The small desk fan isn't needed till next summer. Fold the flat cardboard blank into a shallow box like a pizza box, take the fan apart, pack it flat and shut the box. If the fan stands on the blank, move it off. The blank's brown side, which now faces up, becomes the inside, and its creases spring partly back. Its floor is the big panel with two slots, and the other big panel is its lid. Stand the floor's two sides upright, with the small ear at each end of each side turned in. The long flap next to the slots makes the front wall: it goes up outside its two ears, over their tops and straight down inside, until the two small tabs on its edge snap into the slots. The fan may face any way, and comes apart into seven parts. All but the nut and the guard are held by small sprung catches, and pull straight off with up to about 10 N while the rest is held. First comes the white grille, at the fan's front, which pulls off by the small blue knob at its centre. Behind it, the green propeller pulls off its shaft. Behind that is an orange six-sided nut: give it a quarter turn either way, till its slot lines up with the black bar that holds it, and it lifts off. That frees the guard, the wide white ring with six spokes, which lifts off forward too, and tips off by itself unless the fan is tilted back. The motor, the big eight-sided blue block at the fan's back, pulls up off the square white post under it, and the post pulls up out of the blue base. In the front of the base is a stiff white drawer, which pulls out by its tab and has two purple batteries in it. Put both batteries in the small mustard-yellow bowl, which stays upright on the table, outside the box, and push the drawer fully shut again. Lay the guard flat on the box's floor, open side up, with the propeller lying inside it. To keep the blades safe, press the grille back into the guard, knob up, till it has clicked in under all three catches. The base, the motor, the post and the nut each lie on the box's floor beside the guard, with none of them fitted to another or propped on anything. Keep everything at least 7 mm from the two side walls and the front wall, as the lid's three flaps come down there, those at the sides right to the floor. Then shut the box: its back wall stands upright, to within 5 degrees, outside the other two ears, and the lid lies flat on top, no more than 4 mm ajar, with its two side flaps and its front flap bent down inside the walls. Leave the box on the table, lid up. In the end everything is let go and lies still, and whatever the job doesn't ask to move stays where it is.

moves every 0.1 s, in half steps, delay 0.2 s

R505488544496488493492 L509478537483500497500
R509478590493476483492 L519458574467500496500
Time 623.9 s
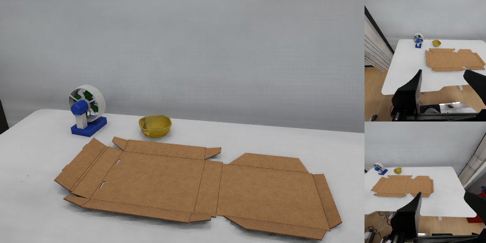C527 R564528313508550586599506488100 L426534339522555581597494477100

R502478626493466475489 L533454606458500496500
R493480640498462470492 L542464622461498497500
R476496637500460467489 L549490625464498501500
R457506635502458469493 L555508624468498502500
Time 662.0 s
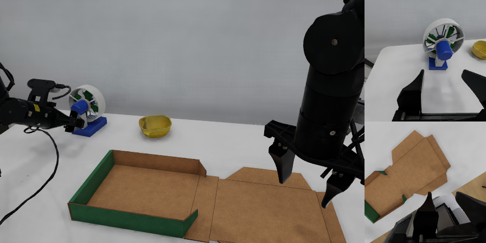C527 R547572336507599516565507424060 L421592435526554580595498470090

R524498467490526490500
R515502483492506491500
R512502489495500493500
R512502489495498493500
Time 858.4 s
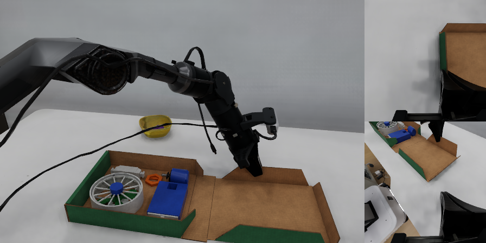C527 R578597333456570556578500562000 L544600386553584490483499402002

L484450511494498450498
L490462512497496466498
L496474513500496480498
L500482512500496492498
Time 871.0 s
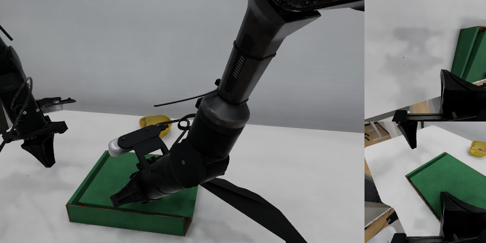C527 R478593363451569552576505565000 L429593384526596495595474485000

R596466534444552505500
R590462535447552508500
R587462536447552510500
R584462534448550514500 L516510499
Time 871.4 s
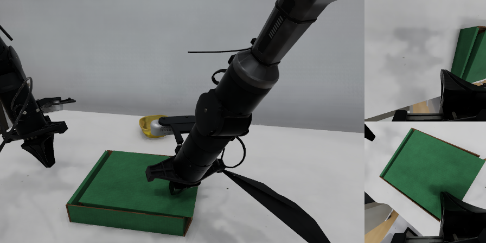C527 R498595365468589534591519536000 L429593384526596495595474485000

R582464533448550516500 L532520496
R563472528457542519500 L546528495
R545484524467534517500 L553532490
R519514523484522513500 L553532488
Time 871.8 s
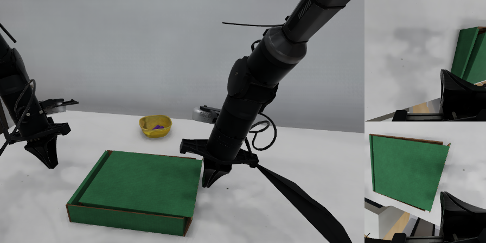C527 R513593368472595511596528502000 L431595384526597496595474484000

R499536525498512509500 L553532488
R489546527507506507500 L551532488
R486546533511502506500 L551532488
R488520535513502506500 L535522489
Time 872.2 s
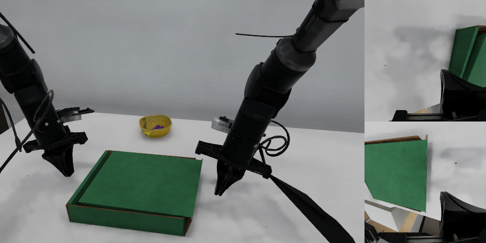C527 R518600366469595499594531485000 L439600383526597496595474484000

R490496534515502503500 L520510490
R491480536515502503500 L508504490
R493474536515504503500 L504502491
R492474534515502503500 L502502491
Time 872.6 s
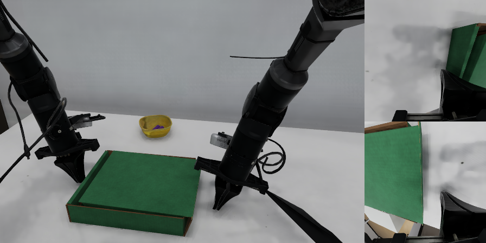C527 R517607366468595498594531485000 L444603383526597496595474484000

R492476534513502504500 L502502491
R494476530513502504500 L503502493
R494480522509502502500 L503500495
R496486513
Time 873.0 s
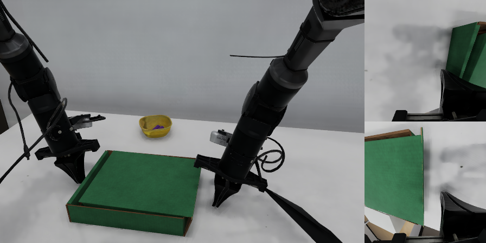C527 R517606369468595501594532485000 L444603382526597496595474485000

R499494504
hold
hold
hold
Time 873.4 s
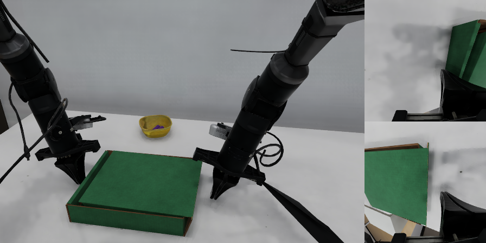C527 R516604371467594504593533486000 L445603382526597495595474485000

R488500500 L506500499
R476498503 L514500497
R466498505 L520500496
R464502501 L522500496
R465506499 L514500497
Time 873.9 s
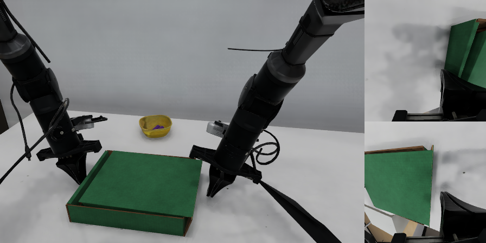C527 R514603372466594506593534485000 L446603381526597495595474485000

R467510496 L506500499
R473508495496498501500 L506500497500498498500
R476504494496500503500 L511498494497498496500
R476502494499500504500 L516496489495498495500
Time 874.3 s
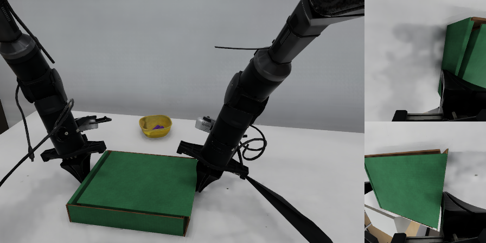C527 R508602374466594507593534485000 L448603381525597495595474485000

R471498496499502506500 L520494486493500495500
R467496496499502506500 L523494483493500493500
R464494495500502508500 L527494480490500492500
R463494497500502508500 L528492478490500492500
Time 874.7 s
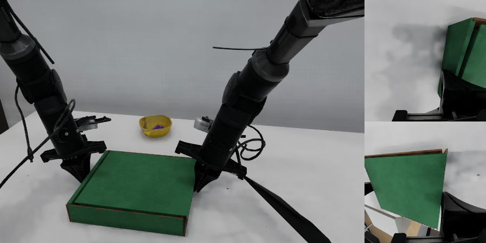C527 R507602374466594507592535484000 L448603381526597496596474487000

R461492497500502508500 L528492478490502492500
R463492497501500506500 L528492478491504494500
R463492497501500506500 L526492479491504494500
R463492497501500506500 L526492479491504494500
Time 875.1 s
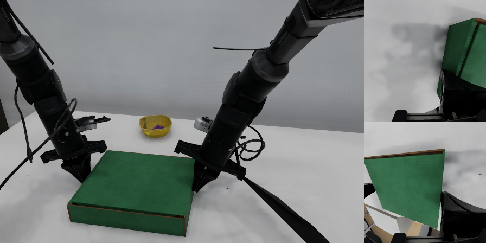C527 R507602374465593507592536483000 L448603381527596496596473489000

R463492497501498506500 L526492479491506494500
R463492497501498506500 L526492479491506494500
R463492497501498506500 L526492479491506494500
R463492497501498506500 L526492479491506494500
R463492497501498506500 L526492479491506494500
R473494497 L521494484493504495500
R481496498501500504500 L514496489495502497500
R489498498500500502500 L509498494498502498500
R498500498500500500500 L502500500500500500500
R521496494 L484484503502504512500
R543492492 L467472507507510523500
R567476477500500500516 L471448508506510519500
R588466469500500498516 L481430508504508511500
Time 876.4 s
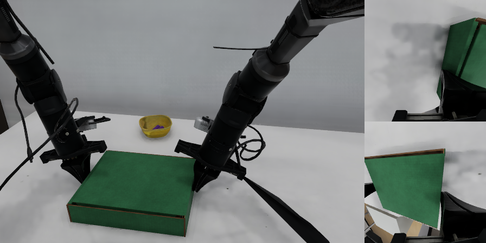C527 R508601374465593507592536483000 L448603381524597496596475490000

R594454457498500498533 L507432503503504504500
R594444449498498498523 L527440501
R595440443496498499534 L548462497
R596440438496496499524 L560476496
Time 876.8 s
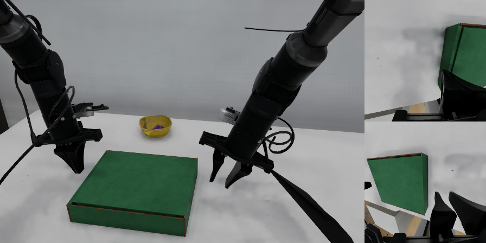C527 R521594370465593510592536482031 L446594381518598497597482486000

R566464452496496499512 L553494498
R534488467494494499500 L541506502
R512504479494494499500 L522522506
R504508481494494499500 L510536508
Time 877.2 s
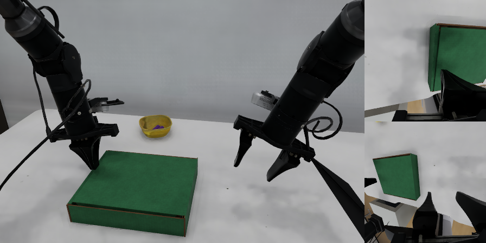C527 R534583365465593511591537481059 L455592379518598497597482486000

R505508483496496499500 L502534508
R505508485496496499500 L496530503
R504508487 L498516500
R502504491 L498514500
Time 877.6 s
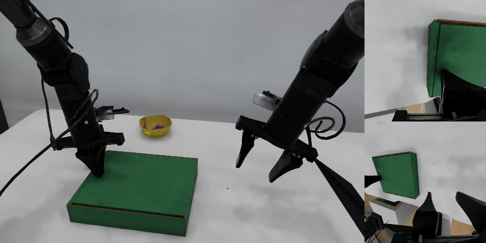C527 R534584363464593509591537482059 L457596379517598497598482486000

R503504495 L498514500
R502502498 L498514500
L498514500
L498514500
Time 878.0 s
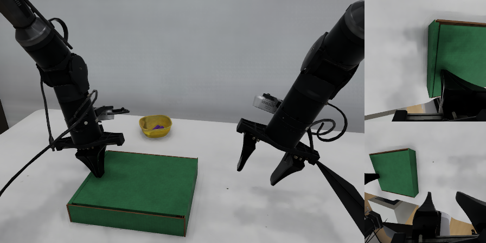C527 R534584362464593508592536483059 L457596379518598497597482486000

L498514500
L498514500
L492480502500502502514
L486444503500502502506
L450438506500502502517
L417440514500502502514
L390456523502502502528
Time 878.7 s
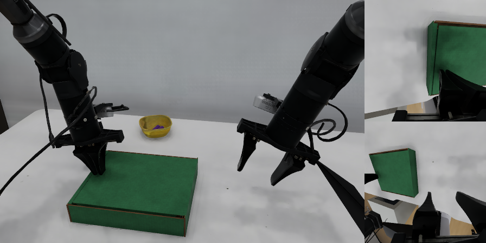C527 R534584362465593508592536483059 L456593379518598497597482486009

L380468520500506502520
L377474518500506502529
L379474516500508502521
L419478512502508502510
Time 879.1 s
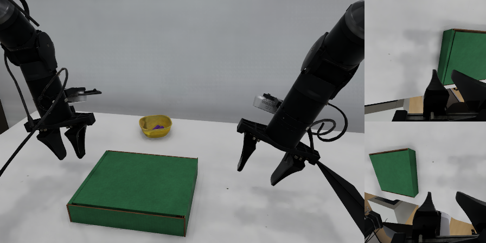C527 R534584362465593508592536483059 L440586382518598498598482488044

L457482510502508502500
L483486507502506502500
L491488506
L493490505
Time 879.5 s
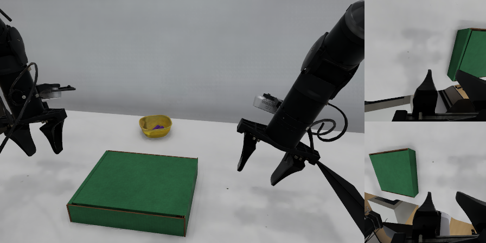C527 R534584362465593508592536483059 L428585383518598496597482487060

L491490508
L493490505
L494494503
L496498501
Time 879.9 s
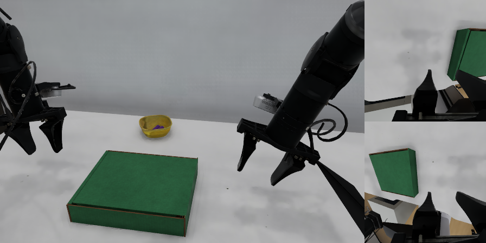C527 R534584362465593508592536483059 L428584383518598497597482486060

L498500502
hold
hold
hold
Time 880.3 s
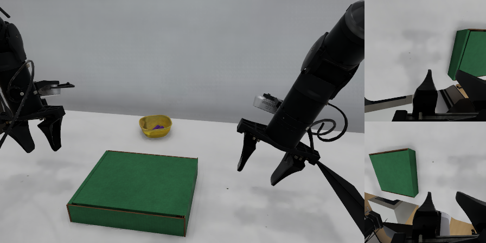C527 R534584362465593508591536482059 L427583384517598497597482485060

hold
hold
hold
hold
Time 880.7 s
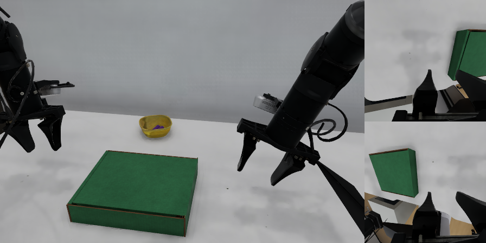C527 R534584362465593508591536482059 L427583384517598497597482485060

hold
hold
hold
hold
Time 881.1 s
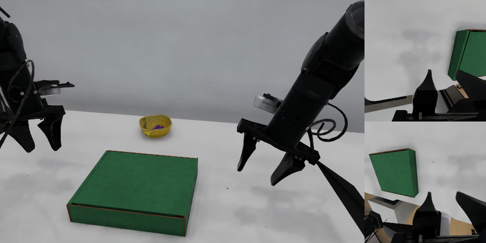C527 R534584362465593508591536482059 L427583384517598497597482485060

hold
hold
hold
hold
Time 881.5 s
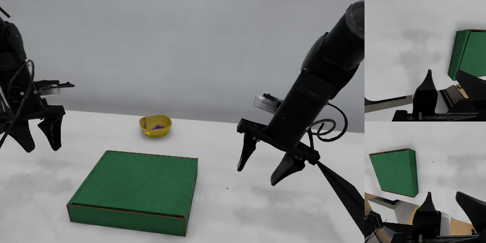C527 R534584362465593508591536482059 L427583384517598497597482485060

done
